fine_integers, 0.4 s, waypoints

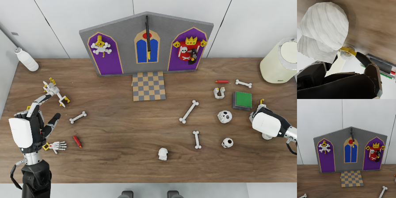R 446 -498 27, 79 -39 -47, 20 89 -40, 40, tips -10 124 180, -7 185 173, -12 129 110, -34 125 105, -51 127 109. L 398 317 231, 75 -58 -32, 45 9 89, 69, tips 58 110 171, 54 201 164, 41 131 105, 62 128 97, 78 128 96. Camera 149 0 849, 41 0 -91, -1 -100 0
44563,-49820,2731,-99,21153,-5685,3982,-1013,12417,17953,-704,18497,17335,-1226,12904,11042,-3410,12528,10500,-5079,12697,10889,39772,31696,23076,15464,11300,3745,6863,5762,10966,17130,5351,20068,16354,4055,13134,10502,6210,12804,9702,7793,12805,9585

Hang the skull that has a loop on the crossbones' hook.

45581,-50246,2147,-91,21145,-5648,4710,-1012,12423,17952,-687,18415,17323,-1226,12904,11034,-3410,12528,10500,-5079,12697,10889,39766,31684,23090,15469,11289,3756,7562,5756,11002,17131,5343,20033,16359,4055,13134,10502,6210,12804,9702,7793,12805,9584
